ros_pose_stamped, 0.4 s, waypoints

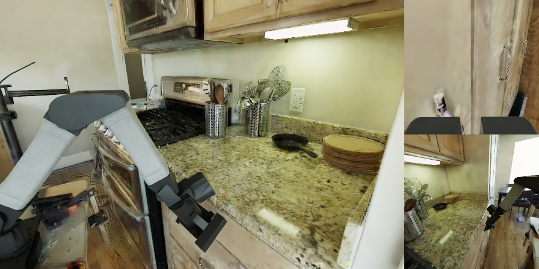R 443 -30 -123, 49 13 -86, -84 -17 -51, 0. Camera 222 -498 361, 45 83 -33, 87 -48 -3
pose: {position: {x: 0.4434, y: -0.0299, z: -0.1233}, orientation: {x: -0.750, y: 0.606, z: -0.154, w: 0.214}}
gripper: {position: 0.0000}

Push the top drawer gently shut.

pose: {position: {x: 0.4588, y: -0.0315, z: -0.1195}, orientation: {x: -0.744, y: 0.610, z: -0.169, w: 0.214}}
